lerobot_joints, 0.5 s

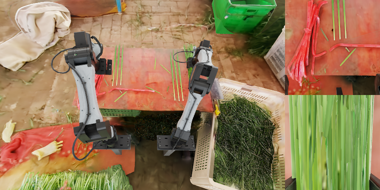R joints -19 134 110 -47 -6 -13, 511 -335 41, 35 -1 -94, -8 -100 -2, 60. L joints 12 76 98 -83 6 12, 274 222 314, 49 1 -87, -1 -100 -1, 98. Camera -191 20 921, 47 -1 -88, 1 -100 1
{"right_j1.pos": -18.6, "right_j2.pos": 133.9, "right_j3.pos": 110.5, "right_j4.pos": -46.8, "right_j5.pos": -5.6, "right_j6.pos": -12.6, "right_grip.pos": 61, "left_j1.pos": 11.9, "left_j2.pos": 75.9, "left_j3.pos": 97.9, "left_j4.pos": -83.2, "left_j5.pos": 5.6, "left_j6.pos": 11.6, "left_grip.pos": 100}

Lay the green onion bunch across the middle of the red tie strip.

{"right_j1.pos": -18.7, "right_j2.pos": 132.5, "right_j3.pos": 114.0, "right_j4.pos": -46.8, "right_j5.pos": -6.3, "right_j6.pos": -12.9, "right_grip.pos": 19, "left_j1.pos": 11.9, "left_j2.pos": 75.9, "left_j3.pos": 97.9, "left_j4.pos": -83.2, "left_j5.pos": 5.6, "left_j6.pos": 11.6, "left_grip.pos": 100}
